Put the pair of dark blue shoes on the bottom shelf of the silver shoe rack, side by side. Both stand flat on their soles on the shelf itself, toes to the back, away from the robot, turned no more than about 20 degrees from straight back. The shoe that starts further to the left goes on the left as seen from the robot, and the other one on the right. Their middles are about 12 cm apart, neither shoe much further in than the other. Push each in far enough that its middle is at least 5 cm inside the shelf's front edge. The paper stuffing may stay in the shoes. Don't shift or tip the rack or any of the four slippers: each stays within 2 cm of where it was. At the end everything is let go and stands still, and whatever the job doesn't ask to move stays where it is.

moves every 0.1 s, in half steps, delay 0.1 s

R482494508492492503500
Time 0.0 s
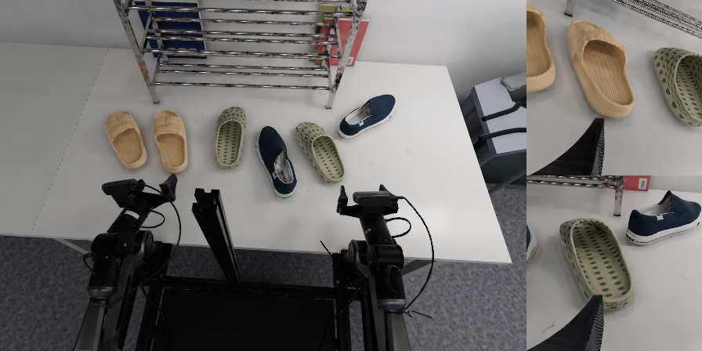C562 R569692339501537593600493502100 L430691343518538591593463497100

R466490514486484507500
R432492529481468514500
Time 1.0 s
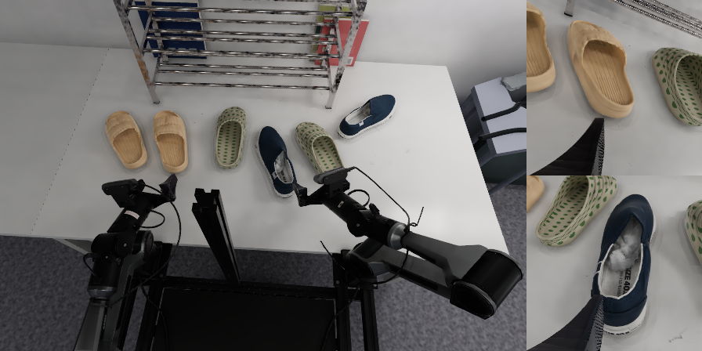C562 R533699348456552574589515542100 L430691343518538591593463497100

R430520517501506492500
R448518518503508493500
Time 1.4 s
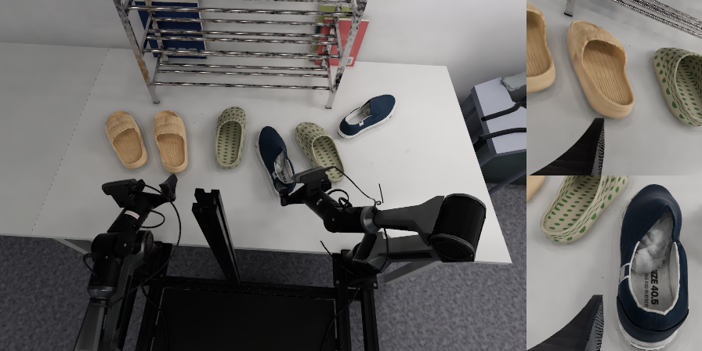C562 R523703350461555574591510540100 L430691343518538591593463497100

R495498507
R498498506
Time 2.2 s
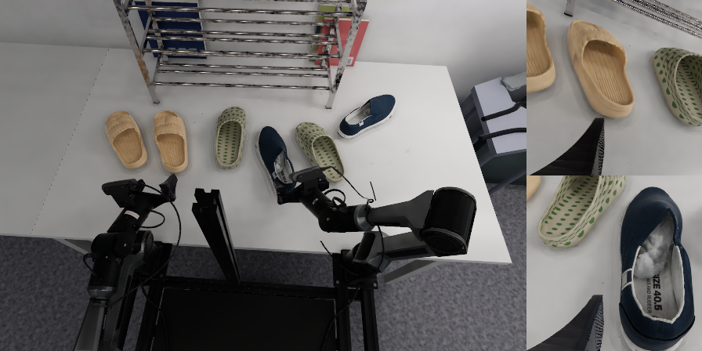C562 R522703351462554575592511538100 L430691343518538591593463497100

R490522515500504494500
R480546528501510487500
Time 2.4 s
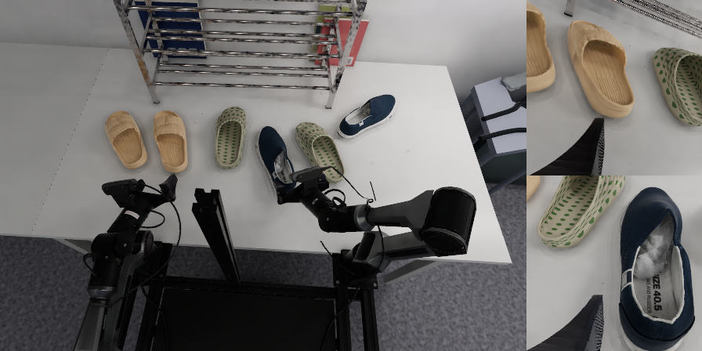C562 R522705352465555575593508537100 L430691343518538591593463497100

R475556535503512488500
R476556533502512490500
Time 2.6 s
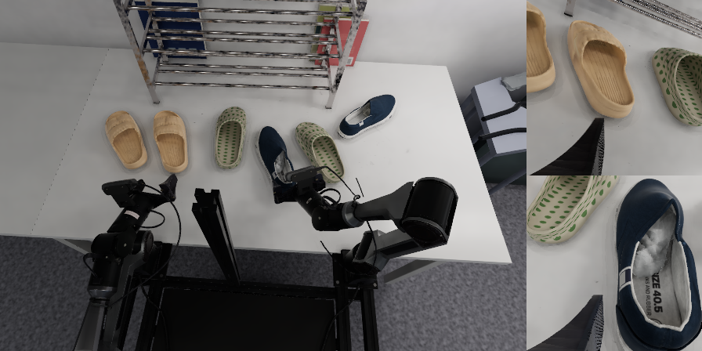C562 R520711355471557577594503533100 L430691343518538591593463497100

R481546527500508494500
R486538518500504496500
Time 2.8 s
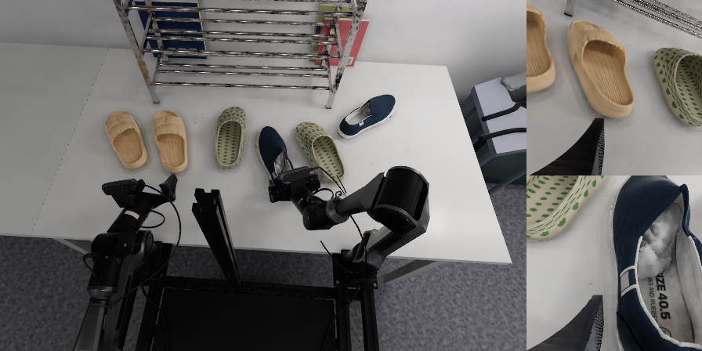C562 R519714357474558577595501531100 L430691343518538591593463497100

R493528512500502496500
R495522511
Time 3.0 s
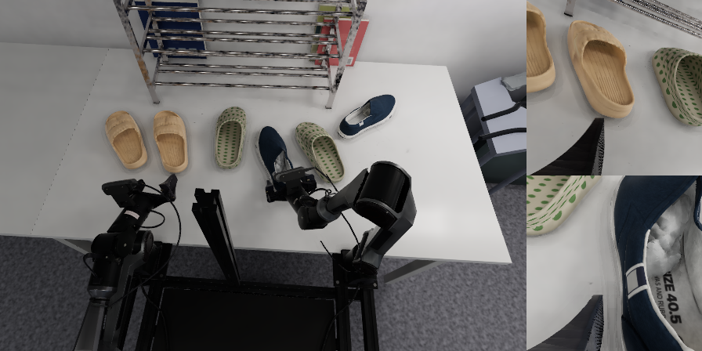C562 R518717358475558577595499531100 L430691343518538591593463497100

R497512507
R498504504
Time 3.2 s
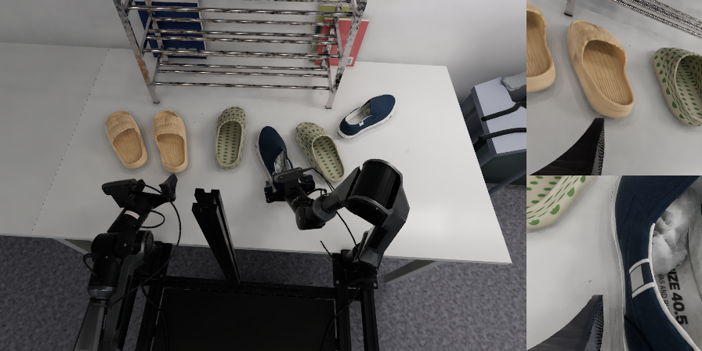C562 R517718358476559577595498531100 L430691343518538591593463497100

R501500503
hold
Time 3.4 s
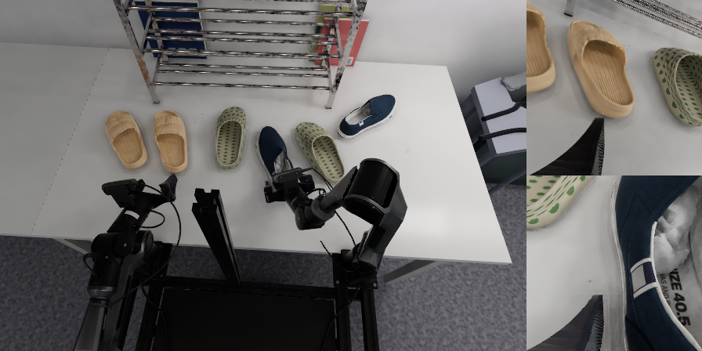C562 R517718358476558577595499531100 L430691343518538591593463497100

hold
R501500503500502500460
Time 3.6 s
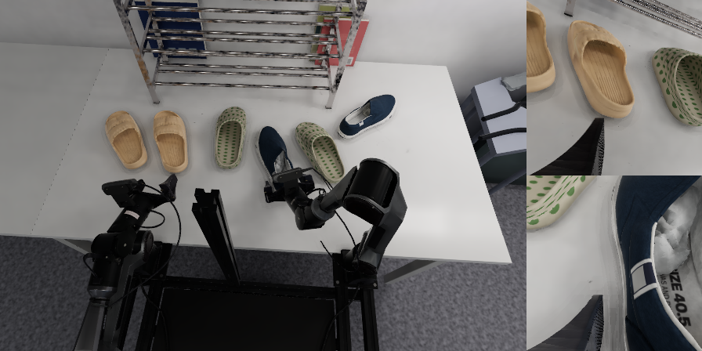C562 R517718358475558577595499531093 L430691343518538591593463497100

R502500501500502500460
R502500501500500500460
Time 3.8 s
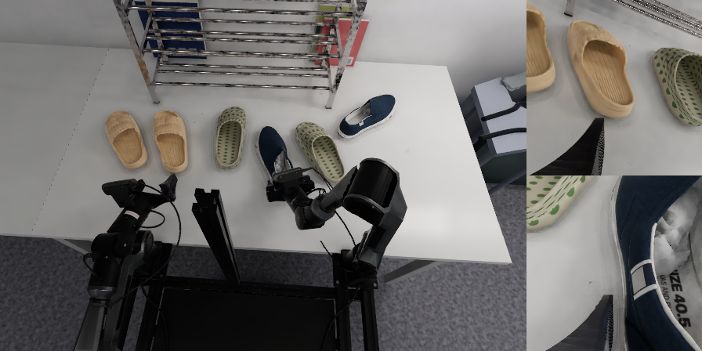C562 R517718359475558578595499531072 L430691343518538591593463497100

R502500501500500500460
R502500501500500500460
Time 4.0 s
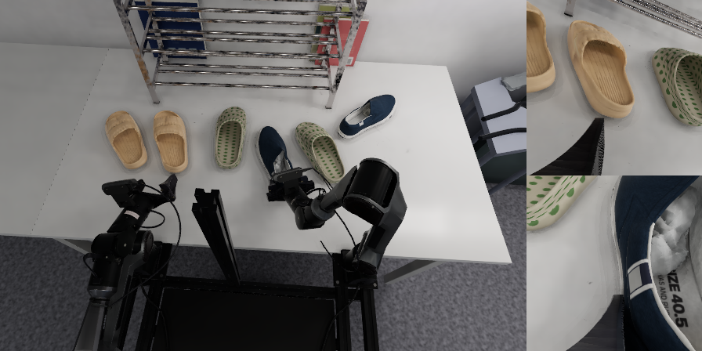C562 R517718359475558578595499531072 L430691343518538591593463497100

R500500500500500500460
R503484525
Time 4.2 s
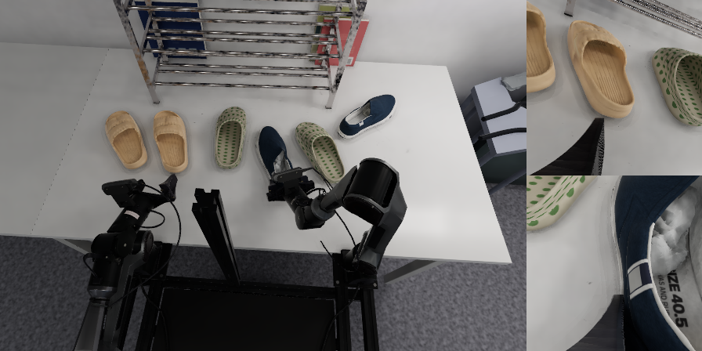C562 R518718359476558578595499531072 L430691343518538591593463497100

R505470552499496502490
R506448587500490504490
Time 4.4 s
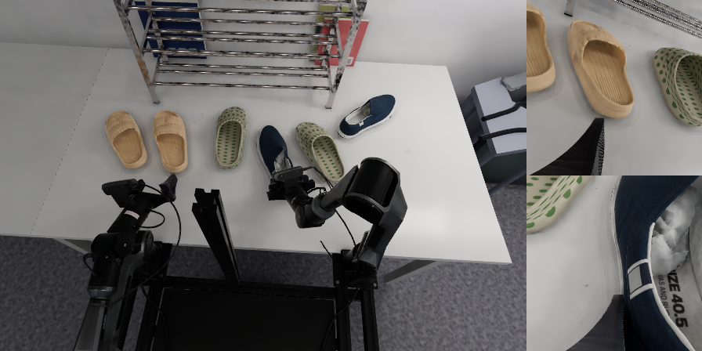C562 R519718362477559577596499529072 L430691343518538591593463497100

R498428611504484506490
R490414625507480505490
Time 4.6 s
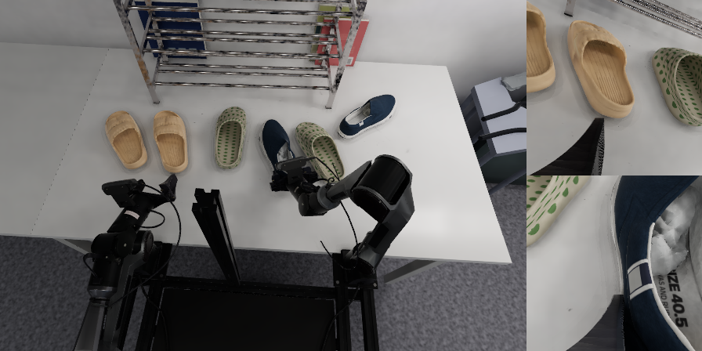C562 R520714370474560576595502531072 L430691343518538591593463497100

R485412628507478503490
R483422610506480500490
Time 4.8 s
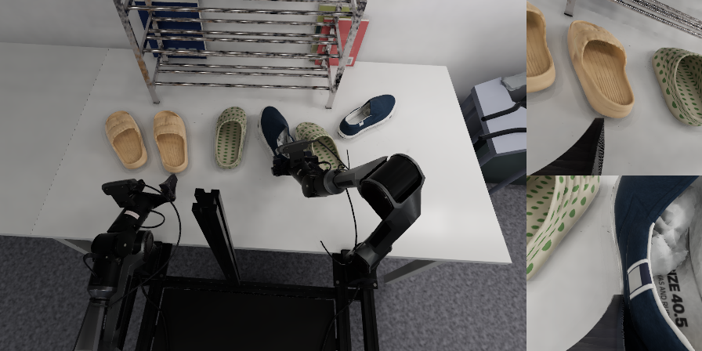C562 R519707383468559574593503537072 L430691343518538591593463497100

R482434592504484502490
R486458555504490502490
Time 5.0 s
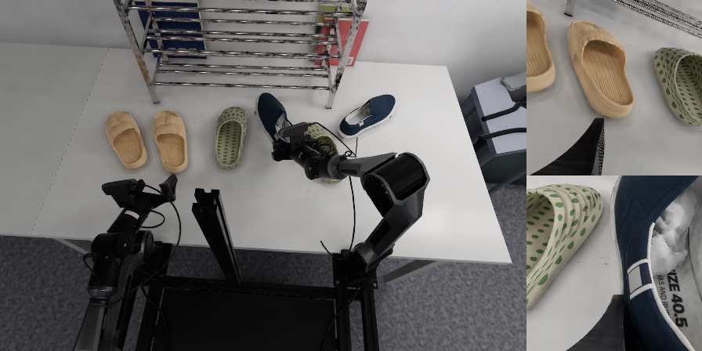C562 R518703390465558573591503541072 L430691343518538591593463497100

R489478526502494501490
R494486509
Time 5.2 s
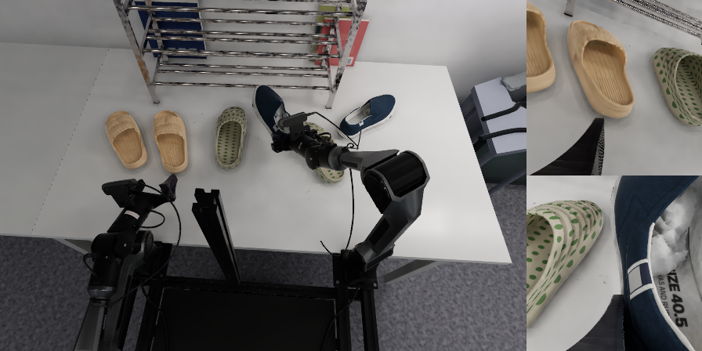C562 R518702392465559572591503542072 L430691343518538591593463497100

R493486506
R494482509
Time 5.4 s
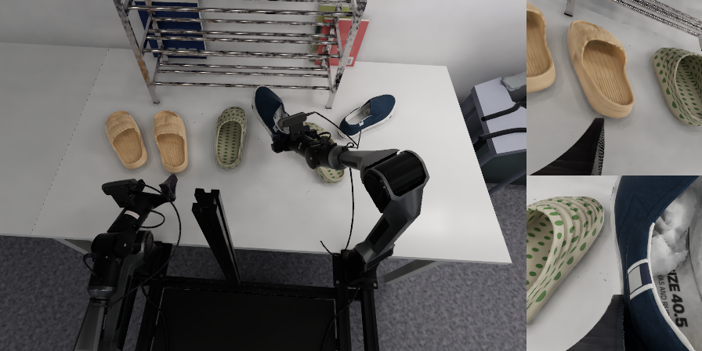C562 R518703392465560572591503542072 L430691343518538591593463497100

R494480509506500502490
R495484507
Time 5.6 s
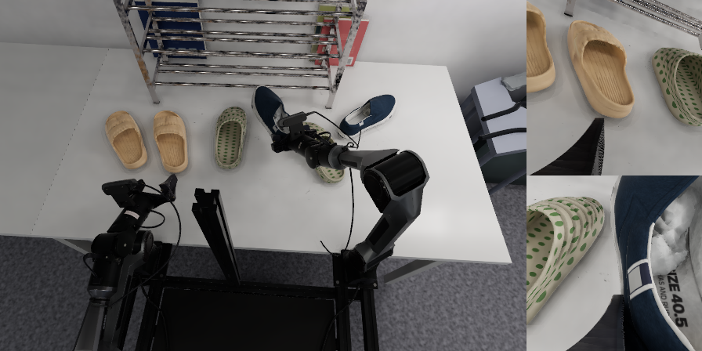C562 R517702392464559572591503542072 L430691343518538591593463497100

R497488503
R497490503
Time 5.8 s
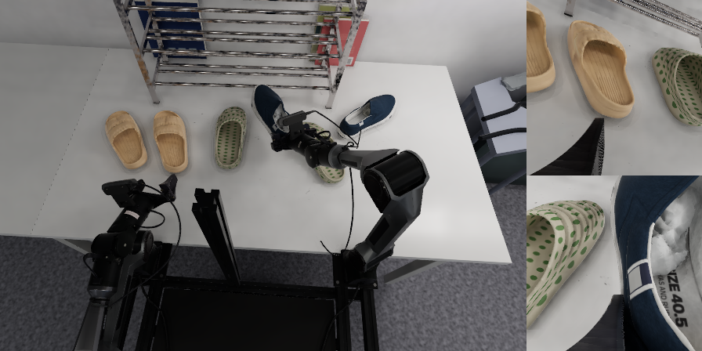C562 R517702392464559573591503542072 L430691343518538591593463497100

R497492501
R499492502
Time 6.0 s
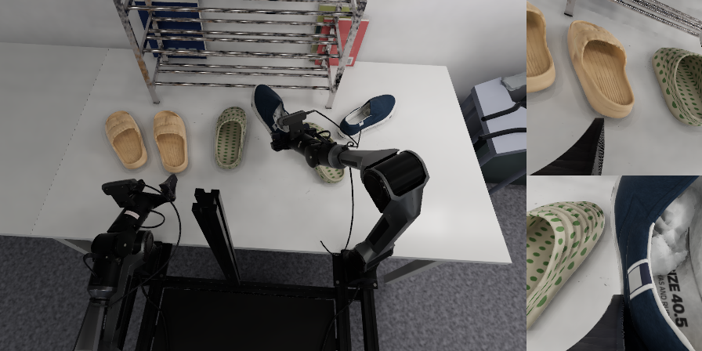C562 R517701393464559573591503542072 L430691343518538591593463497100

R500494500
R500496500
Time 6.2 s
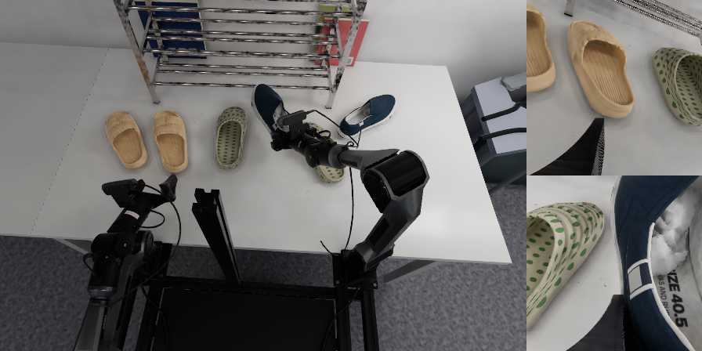C562 R517701393464558573591503542072 L430691343518538591593463497100

hold
hold
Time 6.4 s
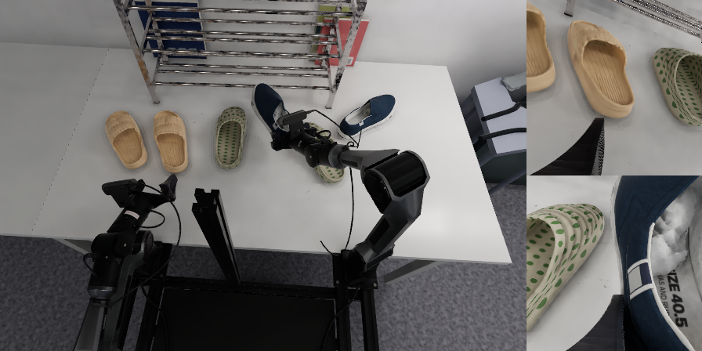C562 R517701393464558573591503542072 L430691343518538591593463497100

hold
R496486531501496498490
R490472561
R482468598497498497490
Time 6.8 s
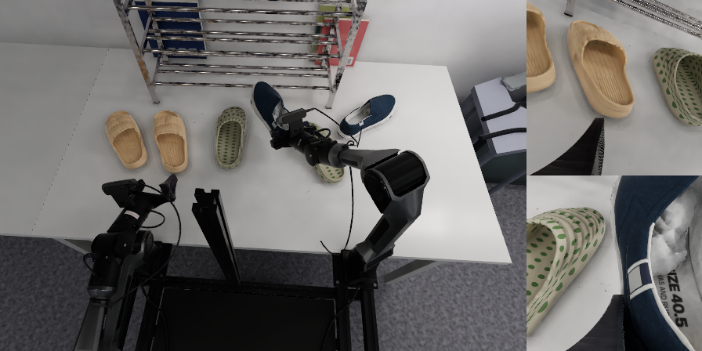C562 R515696399463556574590502544072 L430691343518538591593463497100

R480478617491502494490
R479494625488510493490
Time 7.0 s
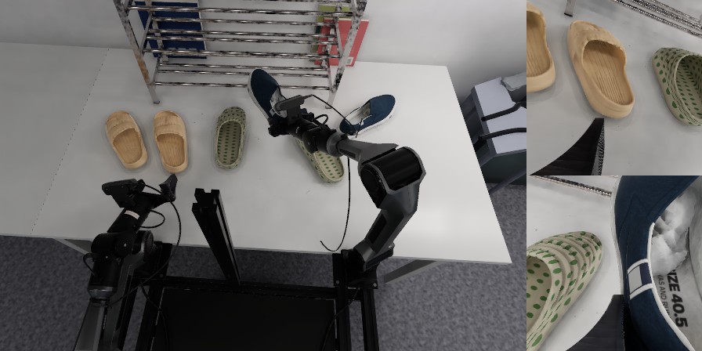C562 R513693407463556574590501544072 L430691343518538591593463497100

R480506619486516492490
R489514584490518494490
